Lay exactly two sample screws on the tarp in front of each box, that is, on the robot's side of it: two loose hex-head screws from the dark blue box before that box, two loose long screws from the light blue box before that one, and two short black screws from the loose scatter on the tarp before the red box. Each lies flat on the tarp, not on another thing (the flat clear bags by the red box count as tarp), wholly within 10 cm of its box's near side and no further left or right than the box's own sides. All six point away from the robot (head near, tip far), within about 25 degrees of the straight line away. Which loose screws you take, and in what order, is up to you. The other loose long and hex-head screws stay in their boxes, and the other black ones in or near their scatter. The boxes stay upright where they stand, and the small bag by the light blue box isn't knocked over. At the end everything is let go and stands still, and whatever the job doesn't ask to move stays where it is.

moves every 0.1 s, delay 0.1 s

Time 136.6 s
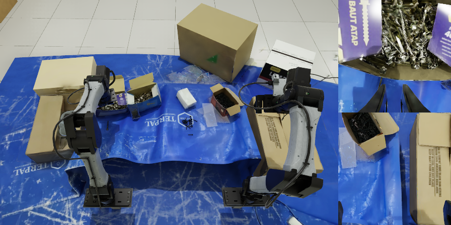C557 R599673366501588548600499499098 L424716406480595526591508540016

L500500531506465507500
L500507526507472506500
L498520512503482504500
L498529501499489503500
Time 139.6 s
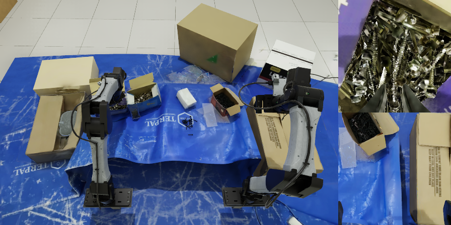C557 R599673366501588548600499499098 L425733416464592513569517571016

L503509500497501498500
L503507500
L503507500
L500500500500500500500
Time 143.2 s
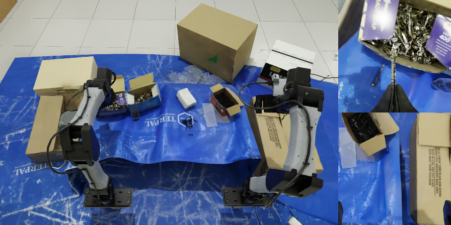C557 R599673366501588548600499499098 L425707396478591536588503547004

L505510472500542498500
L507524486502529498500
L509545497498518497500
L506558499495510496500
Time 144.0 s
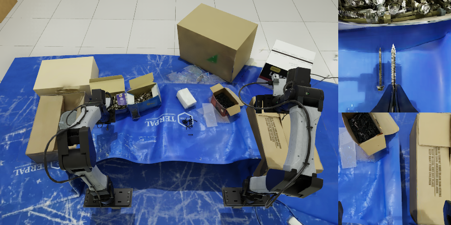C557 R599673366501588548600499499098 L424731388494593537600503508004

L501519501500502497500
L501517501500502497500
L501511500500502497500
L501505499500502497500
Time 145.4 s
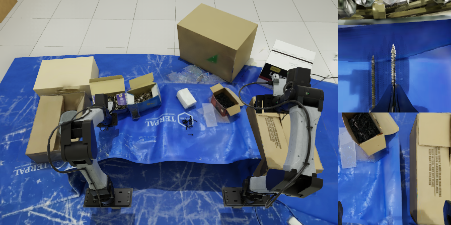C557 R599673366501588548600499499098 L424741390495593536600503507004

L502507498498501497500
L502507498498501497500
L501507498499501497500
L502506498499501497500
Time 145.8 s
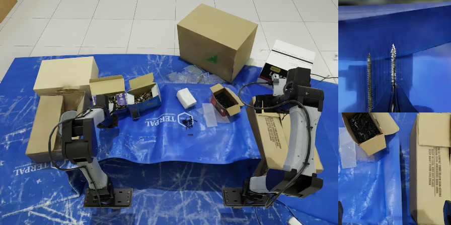C557 R599673366501588548600499499098 L425744389495594533600502507004

L502506498499501497500
L502507497498501497500
L502508497498501497500
L502507497498501497500
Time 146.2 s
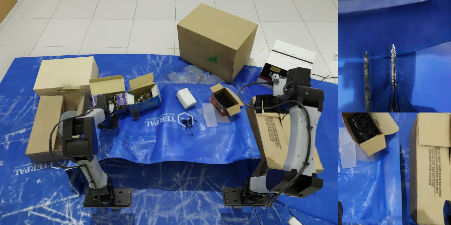C557 R599673366501588548600499499098 L425746389496595531600502507004

L502510496497501497500
L500500500500500500500
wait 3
L499500500500500499514
L499500500500500499514
L500500500500500499509
hold
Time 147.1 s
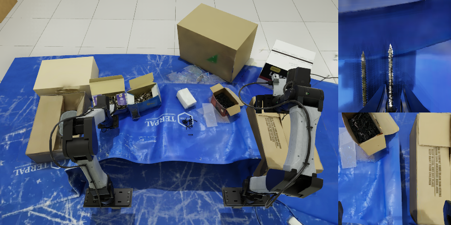C557 R599673366501588548600499499098 L425746389496595531600502506016

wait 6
L499480505506500501500
L498460510513500502500
L502431519515500502500
L507410525515500501500
L514405530512500501500
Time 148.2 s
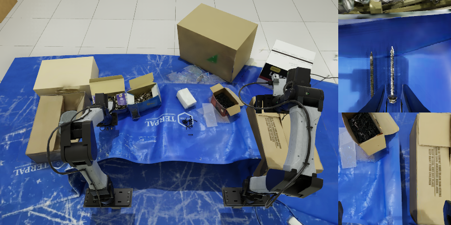C557 R599673366501588548600499499098 L425737390496593535600502507016

L521407530511500500500
L535434537507508499500
L544456547505515498500
L553481556503523498500
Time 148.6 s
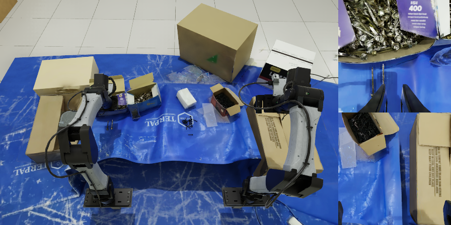C557 R599673366501588548600499499098 L432712399497591541600502503016

L558494556503528498500
L561494557505530497500
L562489556507532497500
L559490551509531497500
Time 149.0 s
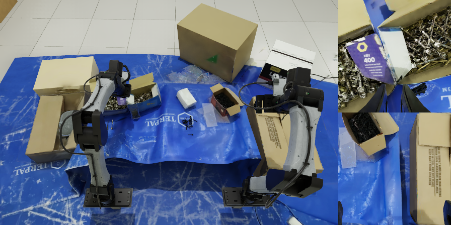C557 R599673366501588548600499499098 L447713418507591541598502479016

L556493546509530497500
L541515526504522497500
L528535510500514498500
L517536500499508498500
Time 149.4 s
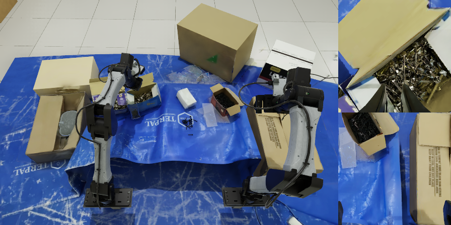C557 R599673366501588548600499499098 L459717431518588543590502457016

L513533496498506499500
L512525496499505498500
L512520497499505498500
L512513496499504498500
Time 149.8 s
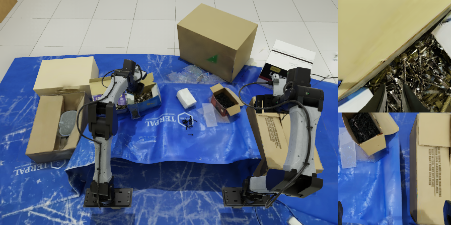C557 R599673366501588548600499499098 L460727432519589542589502455016

L512506497499504498500
L512503497500504498500
L512501498500504498500
L512501498500504498500
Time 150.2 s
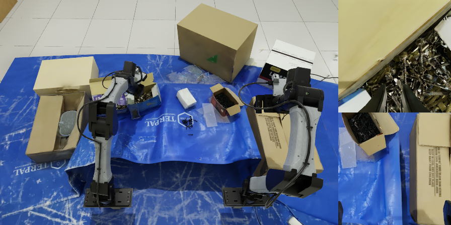C557 R599673366501588548600499499098 L460729432519589541589502455016

L512501498500504498500
L512501498500504498500
L512501498500504498500
L512501498500504498500
L512501498500504498500
L510501498500504498500
L507501498
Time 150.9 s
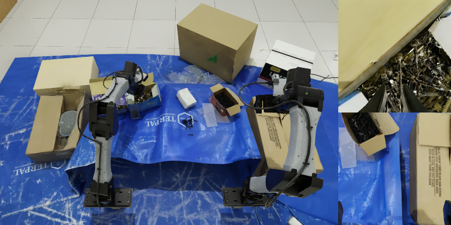C557 R599673366501588548600499499098 L462729431521589541588501453016

L503502499
hold
hold
hold
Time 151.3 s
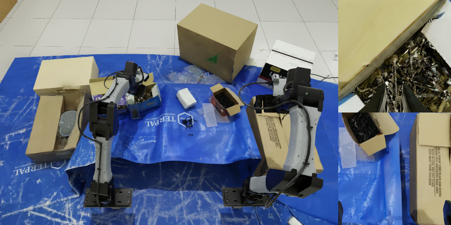C557 R599673366501588548600499499098 L463729431522589541587500451016

L501504500
L502506501
L502507501
L502508500499500499500
L501507500
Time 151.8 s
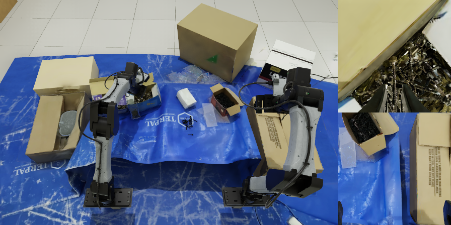C557 R599673366501588548600499499098 L463730431523589541587500451016

L501506500
L500507500498500500500
L500508499
L500507500498499500500
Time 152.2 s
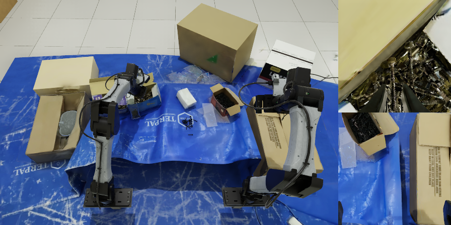C557 R599673366501588548600499499098 L464733431523589540587499451016

L500505500
L500506500498499500500
L500505499
L500506499498499500500
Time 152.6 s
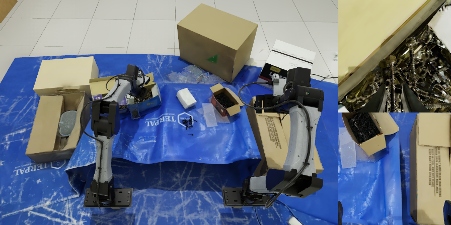C557 R599673366501588548600499499098 L464736431523590537587498451016

L499505500
L499505500498499500500
L499507499
L500500500500500500500
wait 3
L500500500500500500494
L500500500500500500494
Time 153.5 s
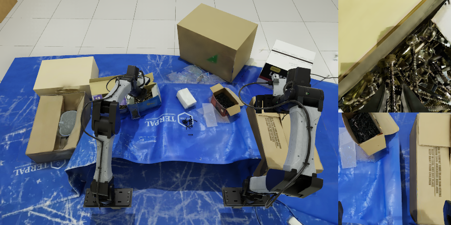C557 R599673366501588548600499499098 L464737431523590537587498451015

L500500500500500500492
L500500500500500500494
L500500500500500500495
hold
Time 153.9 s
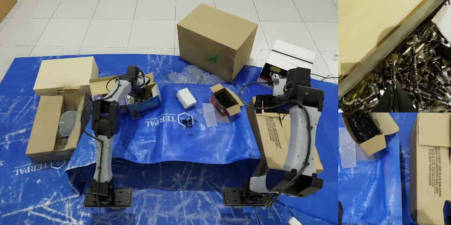C557 R599673366501588548600499499098 L464737431523590537587498451004

hold
hold
L500500500500500500504
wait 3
L500482501504500499500
L500464503507500499500
L499456502509500499500
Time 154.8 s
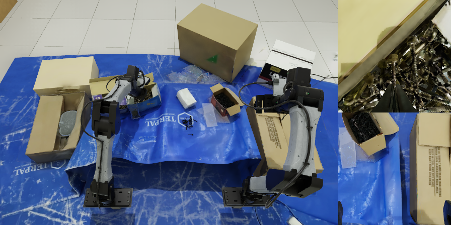C557 R599673366501588548600499499098 L464737431523590537587498451004

L498449500510500498500
L498435500513500498500
L498427501515500498500
L498419499517500497500
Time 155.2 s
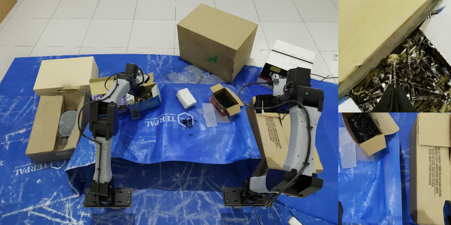C557 R599673366501588548600499499098 L464729431524588542587500451004

L498415495519500497500
L500433478512511499500
L502452462505523503500
L505474447500535504500
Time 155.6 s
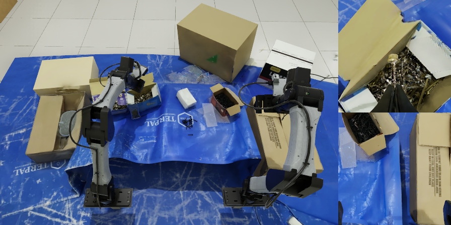C557 R599673366501588548600499499098 L464711427528582550584504446004

L507485441499542504500
L507489440502545501500
L507488443505546498500
L508499451504546497500
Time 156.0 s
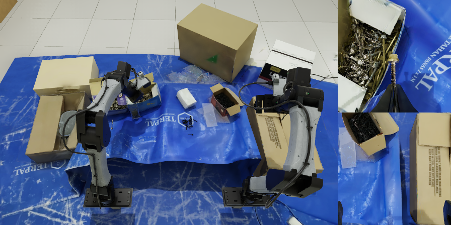C557 R599673366501588548600499499098 L465712407541587527556499417004

L509512460502547497500
L509514469505548497500
L509516476506549496500
L509517476508549492500
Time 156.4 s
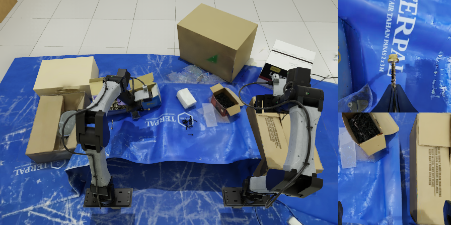C557 R599673366501588548600499499098 L467718393550587501513493401004

L509516478509549489500
L508520479508540488500
L507528481505531489500
L506526486504519492500
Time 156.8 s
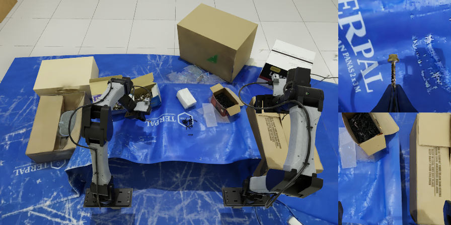C557 R599673366501588548600499499098 L467729384552582476465495406004

L506523492503511494500
L505516497502505496500
L504513498501502497500
L503507498
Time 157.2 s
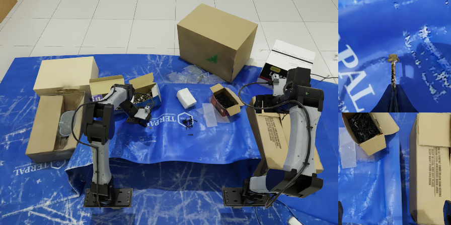C557 R599673366501588548600499499098 L468737383552581474457498410004

L502502498
L503498499
L503498499
L502498499
L502497499
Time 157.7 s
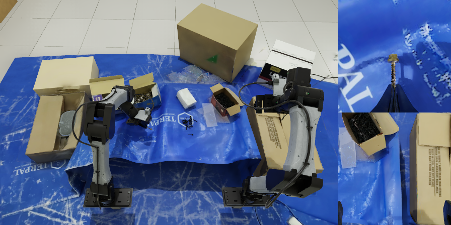C557 R599673366501588548600499499098 L468738382553581473457498410004

L502497500
L502497500
L502497500
L502497500
L502497500
L502497500
L501497500
L501498500
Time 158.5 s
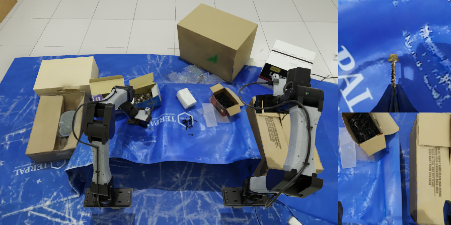C557 R599673366501588548600499499098 L469738382554580473457499410004

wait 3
L500501500
L501504501499500500500
L501506501
L501508501
L501510501498501499500
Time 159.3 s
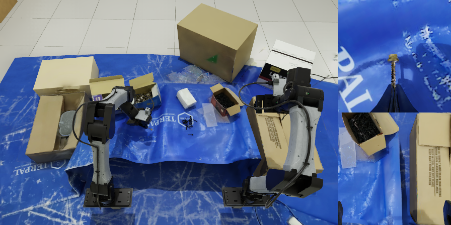C557 R599673366501588548600499499098 L469739382554580473457498410004

L501509500
L501510499498500500500
L500508500498500500500
L500508499
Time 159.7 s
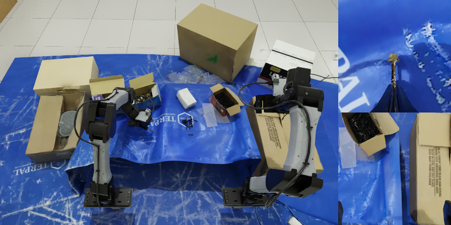C557 R599673366501588548600499499098 L469742382554579471456497410004

L500510498497500501500
L500510498497500501500
L500509498497500501500
L500510498497500501500
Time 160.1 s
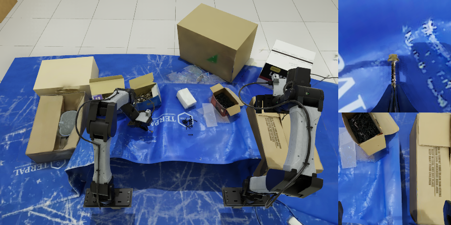C557 R599673366501588548600499499098 L469744381554578469456494410004

L499510498497500501500
L499510498497500501500
L499510498497500501500
L500500500500500500500
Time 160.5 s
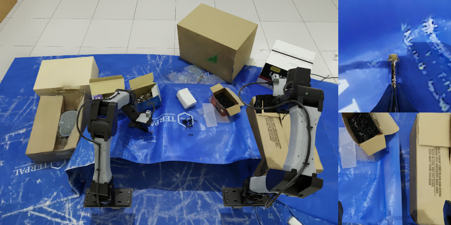C557 R599673366501588548600499499098 L469746381554577467456493410004

L500500500
hold
hold
L499500500500500500521
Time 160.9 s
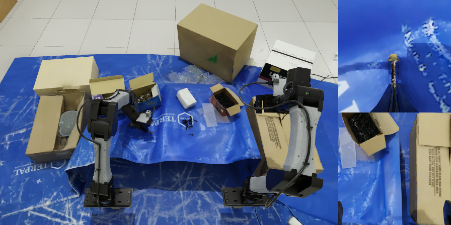C557 R599673366501588548600499499098 L469746381555577467457493410004

L499500500500500500521
L499500500500500500513
hold
hold
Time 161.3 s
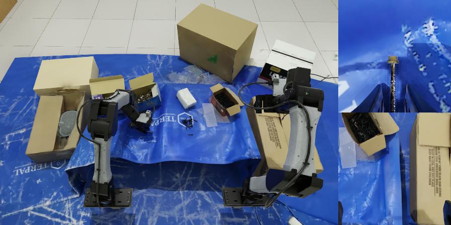C557 R599673366501588548600499499098 L469746381555577467456493410023

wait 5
L500481505506500500500
L501462510513500499500
L502454510511493503500
L503453510508485508500
L502468505495469518500
L501483500484455526500
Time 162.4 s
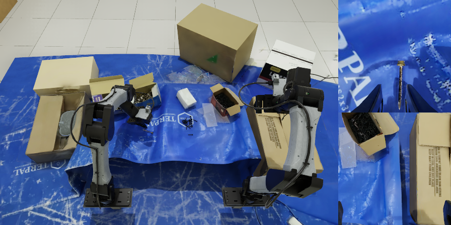C557 R599673366501588548600499499098 L470734383555581478463500407023

L499490499480443529500
L497491500481436531500
L495488501484431530500
L495487503488428529500
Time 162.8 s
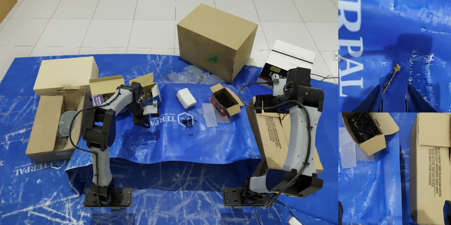C557 R599673366501588548600499499098 L474731381540590484513478403023

L496483507493426527500
L497480511498425525500
L497477513503424522500
L497474515508423521500
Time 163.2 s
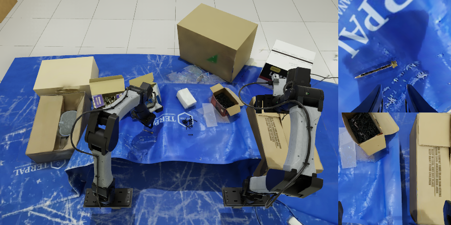C557 R599673366501588548600499499098 L477730379519598493575481436023

L496480512511422521500
L495489511513422522500
L494491510517423520500
L494492511521423519500
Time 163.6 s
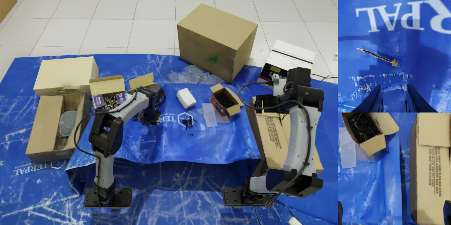C557 R599673366501588548600499499098 L480728379498600502600502500023

L494493511525424518500
L494492512529425516500
L493495511531433514500
L491500510532440513500
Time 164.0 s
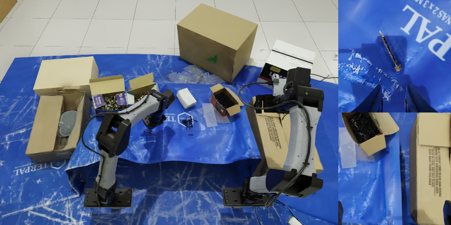C557 R599673366501588548600499499098 L481730379475596509575513565023

L489509508524459511500
L487517505515475509500
L487519503509487508500
L489519504506493506500
